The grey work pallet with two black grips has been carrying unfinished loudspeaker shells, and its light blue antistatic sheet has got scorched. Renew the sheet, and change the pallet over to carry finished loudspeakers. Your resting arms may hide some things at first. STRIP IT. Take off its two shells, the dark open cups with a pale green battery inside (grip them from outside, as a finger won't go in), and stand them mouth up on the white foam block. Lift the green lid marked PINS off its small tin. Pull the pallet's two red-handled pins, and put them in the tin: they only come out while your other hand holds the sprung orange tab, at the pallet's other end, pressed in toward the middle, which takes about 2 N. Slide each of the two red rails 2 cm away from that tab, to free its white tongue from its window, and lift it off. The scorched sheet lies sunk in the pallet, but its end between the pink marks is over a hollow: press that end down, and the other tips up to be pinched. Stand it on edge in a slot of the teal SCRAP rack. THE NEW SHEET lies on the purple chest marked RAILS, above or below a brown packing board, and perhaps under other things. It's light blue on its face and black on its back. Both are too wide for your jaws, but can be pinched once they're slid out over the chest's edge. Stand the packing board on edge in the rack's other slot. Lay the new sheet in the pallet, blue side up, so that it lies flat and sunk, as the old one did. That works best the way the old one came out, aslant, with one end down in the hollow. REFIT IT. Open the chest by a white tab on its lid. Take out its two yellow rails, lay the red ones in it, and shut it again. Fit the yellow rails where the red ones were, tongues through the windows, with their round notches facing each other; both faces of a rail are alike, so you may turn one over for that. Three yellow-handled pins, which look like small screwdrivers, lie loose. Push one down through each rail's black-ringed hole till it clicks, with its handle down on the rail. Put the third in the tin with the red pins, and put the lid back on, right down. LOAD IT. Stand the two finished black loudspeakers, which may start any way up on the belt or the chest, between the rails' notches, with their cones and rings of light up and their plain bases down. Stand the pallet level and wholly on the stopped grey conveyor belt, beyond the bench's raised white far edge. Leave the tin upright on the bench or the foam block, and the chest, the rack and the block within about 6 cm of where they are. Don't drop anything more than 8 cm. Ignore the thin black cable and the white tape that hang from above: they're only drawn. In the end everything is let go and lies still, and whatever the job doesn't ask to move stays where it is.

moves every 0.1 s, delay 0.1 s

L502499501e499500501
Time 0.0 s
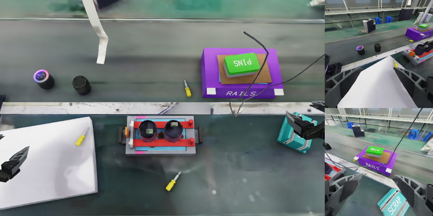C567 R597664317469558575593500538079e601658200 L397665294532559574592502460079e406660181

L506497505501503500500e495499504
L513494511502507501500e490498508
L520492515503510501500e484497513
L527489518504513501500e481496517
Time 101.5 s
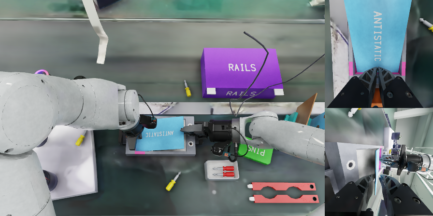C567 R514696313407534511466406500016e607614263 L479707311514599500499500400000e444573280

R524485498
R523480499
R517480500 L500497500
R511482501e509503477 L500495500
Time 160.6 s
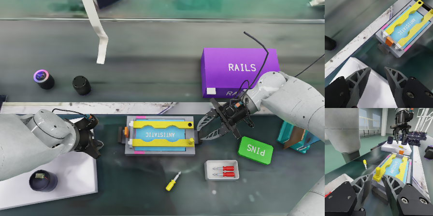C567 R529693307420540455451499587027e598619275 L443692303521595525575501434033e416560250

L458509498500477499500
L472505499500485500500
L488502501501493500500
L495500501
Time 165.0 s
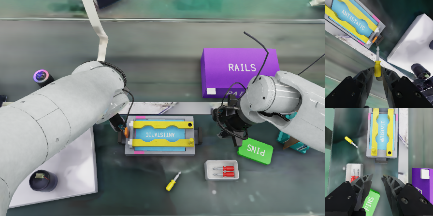C567 R543683308474596500500500600027e609598251 L459669318485595526417502444014e446552247

L532509497510538505490
L532509497511538502490
L532510496511538500490
L531510495510537500490
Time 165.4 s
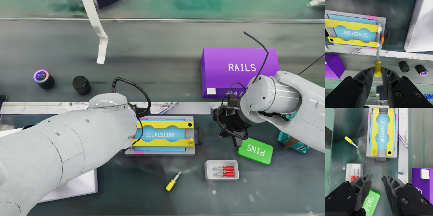C567 R543683308474596500500500600027e609598251 L473671320501588547400502498014e449552245

L529511495509537499490
L528511496509536496490e497506521
L527512497508536495490e497509528
L527512497507536494490
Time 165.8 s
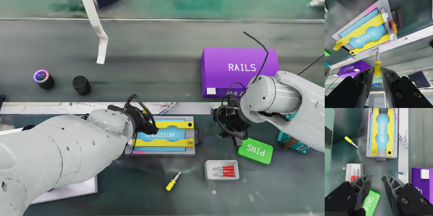C567 R543683308474596500500500600027e609598251 L487674319533579552415501553014e449554250

L527511499507536492490
L527511500506535491490
L526512500504535491490
L527512501503536491490
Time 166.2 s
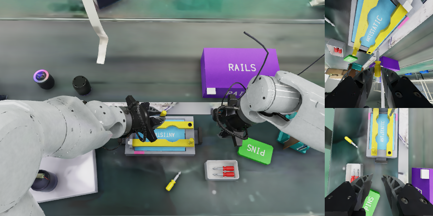C567 R543683308474596500500500600027e609598251 L501677318566568532456501590014e448561266

L528511502502537490490
L529510503501537489490
L529510503499536488490
L531510501498537488490
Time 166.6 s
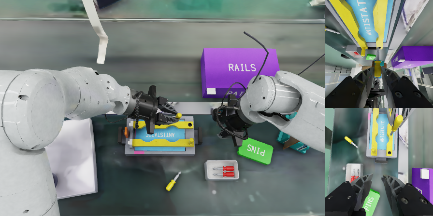C567 R543683308474596500500500600027e609598251 L513681317582556491510502599014e447577283

L527509502498530490490
L523507503499524492490
L513509502499514496490
L508511502500505498490
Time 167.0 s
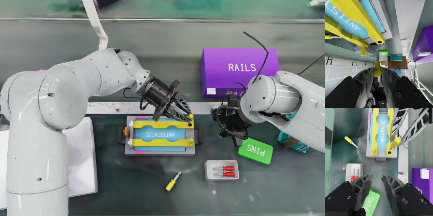C567 R543683308474596500500500600027e609598251 L522684317578545457548500587014e447598295

L502508500
L501503498e497505501
hold
hold
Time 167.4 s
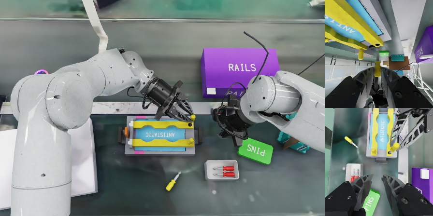C567 R543683308474596500500500600027e609598251 L523686318577544455551500586014e448603297

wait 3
L498502499
L498503497
L498502498
hold
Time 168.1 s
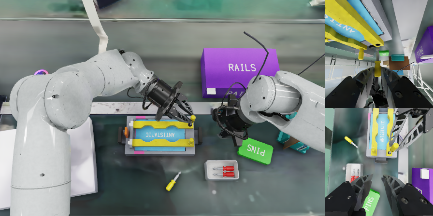C567 R543683308474596500500500600027e609598251 L523686317577544454551500586014e447603297

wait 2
L499503501
L499506501
L500509501
L501510501
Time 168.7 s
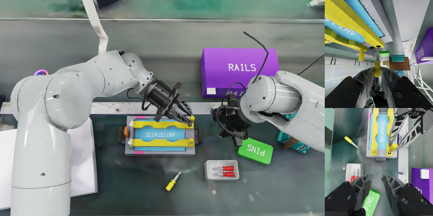C567 R543683308474596500500500600027e609598251 L523688317577544454551500586014e447604297

L502510501
L501510501
L501506500
L500506500
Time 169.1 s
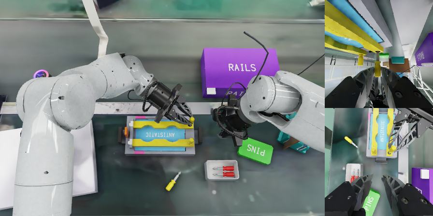C567 R543683308474596500500500600027e609598251 L523691317577544454551500586014e448607298

L501506500
L500507500
L501506500
L501506499
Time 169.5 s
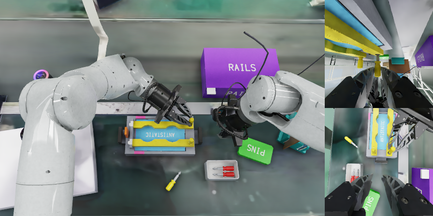C567 R543683308474596500500500600027e609598251 L523693318578544455551500586014e448609298

L501505499
L501505499
L501504499
L501503499
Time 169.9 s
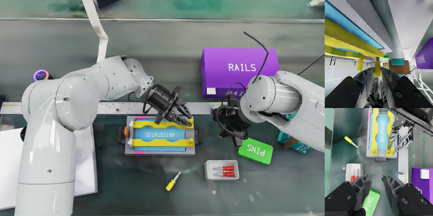C567 R543683308474596500500500600027e609598251 L523695318578544455550500586014e448610298

L501504500
L500504500e497507501
L500504499
L501502500
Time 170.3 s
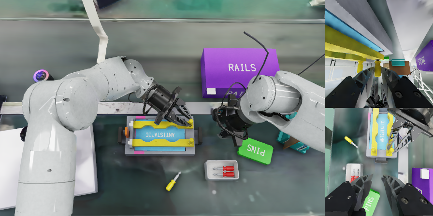C567 R543683308474596500500500600027e609598251 L523697318577544455551500586014e448611298

L501503499
L501502499
L500502500
L500502500
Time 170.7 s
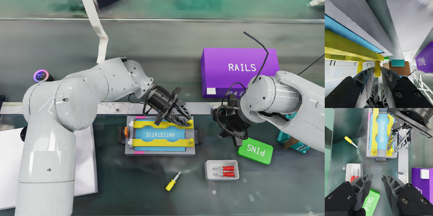C567 R543683308474596500500500600027e609598251 L523697318578544455550500586014e447612298

L499503500
L499503501
L498504501
L498505501
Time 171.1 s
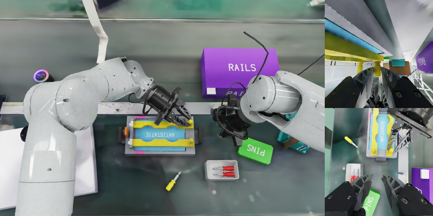C567 R543683308474596500500500600027e609598251 L523698318577544454551499586014e447613298

L498505501
L500500500500500500490
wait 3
L500499500
L500498500
L500497500
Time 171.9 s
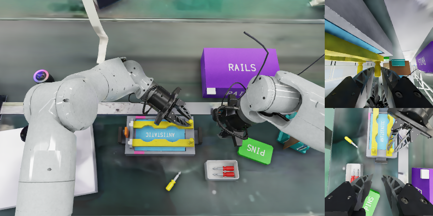C567 R543683308474596500500500600027e609598251 L523698318578543454551499586014e447613298

L500498500
L500497500
L500500500
hold
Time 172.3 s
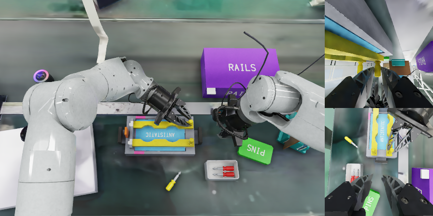C567 R543683308474596500500500600027e609598251 L523697318578544454551499586014e447613298

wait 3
R493500494499497501505 L500499500500500500515
R487500488498494503505 L500499500500500500515
R471500473496486508500 L492495505500500500512
R460500462494479512500 L485491510
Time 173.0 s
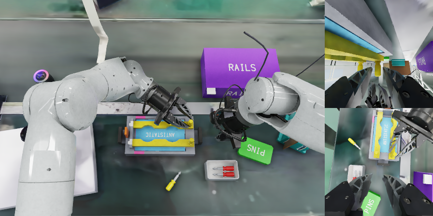C567 R539683304470595496493502600031e608598252 L522697318577543454551500586027e447613298

R452502453493474515500 L482488514
R449504450492473516500e494509521 L483488514
R454522452491471516500e488515534 L491492509
R458538456491469517500 L499496504
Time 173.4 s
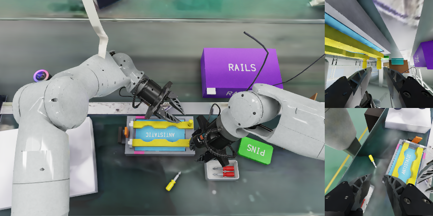C567 R520684286456586474456505590031e606601259 L515694322577544454551500586028e443612298

R470550466490473515500 L502498500
R478555473491476513500
R487543482494484508500
R491527487495490505500e486527519
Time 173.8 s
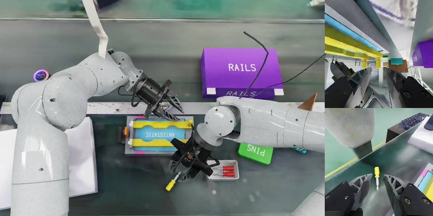C567 R509702274454572448426501567031e596609276 L514693322577544454551499586028e442612298

R495512495498495503500e495516507
R498505497
hold
hold
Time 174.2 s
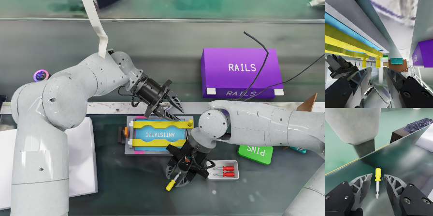C567 R507707272456569443421500562031e592615280 L515693322578544454551499586028e442612298

hold
R497504496
R494509493
R492512488
R491513486
R494509489
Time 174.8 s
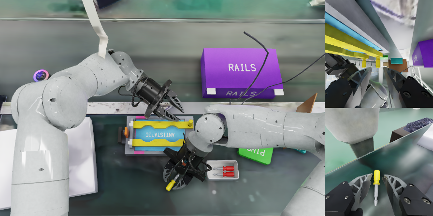C567 R504711269455569444422499562031e591617281 L515693322578544454551499586028e442612298

R497506492
R499503496499500500475
R500501497499500500475
R500500499500500499486
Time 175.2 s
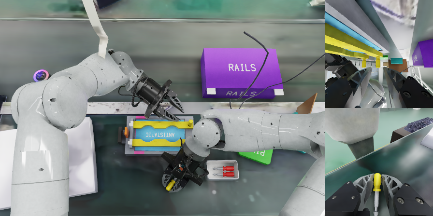C567 R503713267455569443421500562018e590619282 L515693322578544454551499586028e442612298

R500501499500500499492
R500500499500500500492
R501500500500500500492
hold
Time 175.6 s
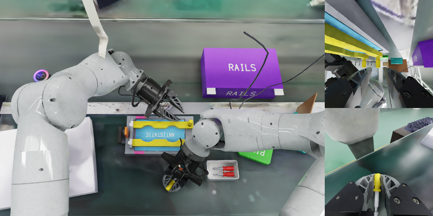C567 R503713267455569443421500562015e590618282 L515693322578544454551499586028e442612298

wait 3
R500493500
R500486500
R508472504500508500490
R517462508500516500490
R534465514501528500490
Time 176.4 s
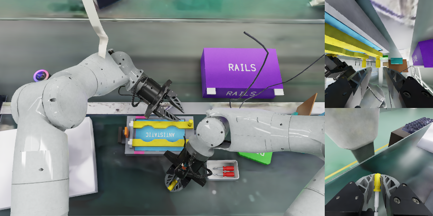C567 R506705267452569446426501567015e596616274 L515693322578544454551499586028e442612298

R546471518502536500490e559510397
R555484520501539500490e546529381
R557492522502540501490
R550498520501535501490
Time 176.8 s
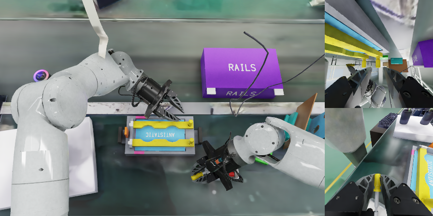C567 R525697274434571475466502594015e615620239 L515693322578544454551499586028e442612298

R541499517501530501490
R525508511501517500490
R512515505501507501490
R504520501
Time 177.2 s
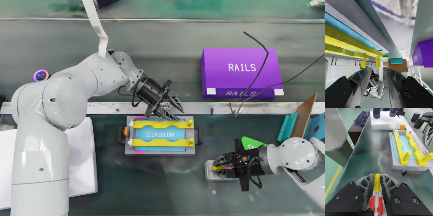C567 R539699281429571500499500600015e616629213 L515693322578544454551499586028e442612298

R502521500
R500515499
R500509499
R500503500500500500514
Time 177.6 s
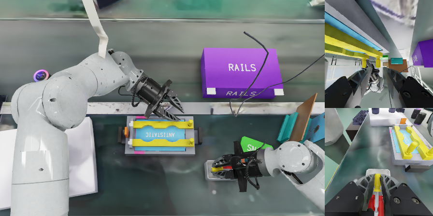C567 R540706281429570500500500600015e616628215 L515693322578544454551499586028e442612298

R501501500500500500507
Re501496503
Re501496503
hold
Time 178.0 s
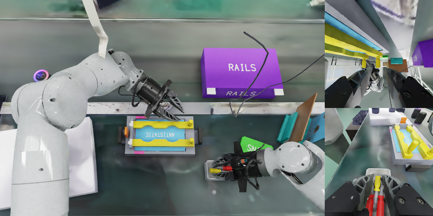C567 R540706280429570500500500600022e616628216 L515693322578544454551499586028e442612298

hold
hold
hold
hold
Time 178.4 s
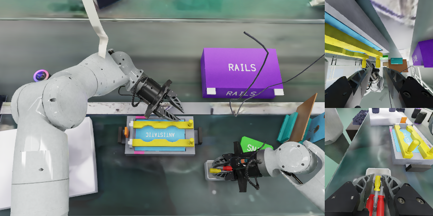C567 R540706281429570500500500600022e617627216 L515693322578544454551499586028e442612298

hold
hold
R506494500
R512487500
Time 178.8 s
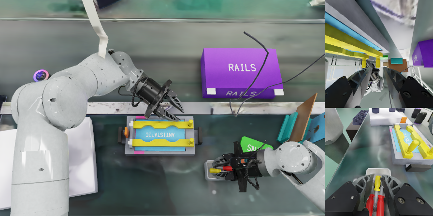C567 R540706280429570500500501600022e616627215 L515693322578543454551499586028e442612298

R530477508499505494540
R544469516498510488540
R557475526499514484540
R565486531499516481525
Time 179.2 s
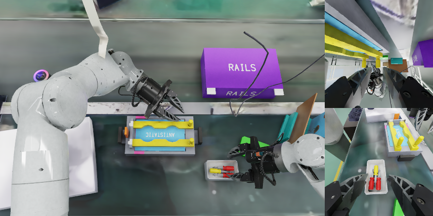C567 R554698284438578503509504600060e615629209 L515693322578543454551499586028e442612298

R564503529498517480513
R558515526497516481500e505486516
R539517516497511487500e505487516
R524516508497506492500
